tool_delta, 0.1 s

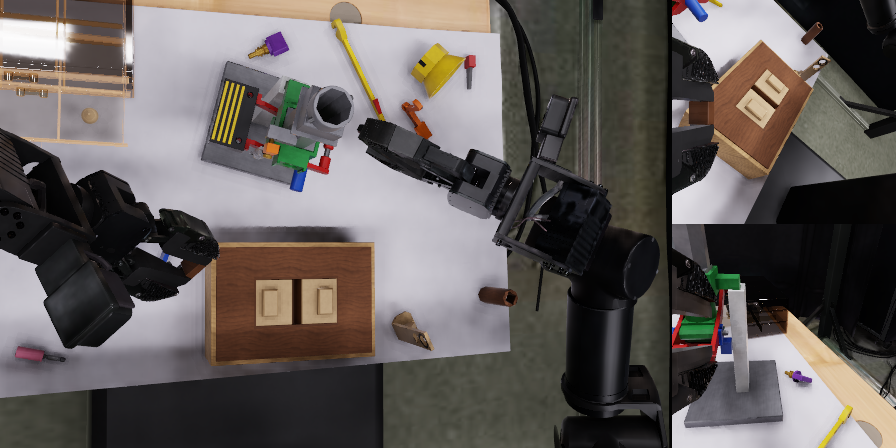R 259 680 130, -77 46 44, 46 88 -12, 27. L 54 676 -20, 65 70 -29, -67 37 -64, 21. Camera 876, 30 95 4, 95 -30 0

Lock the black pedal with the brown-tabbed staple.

R500500500500500500499 L495473479509510487479
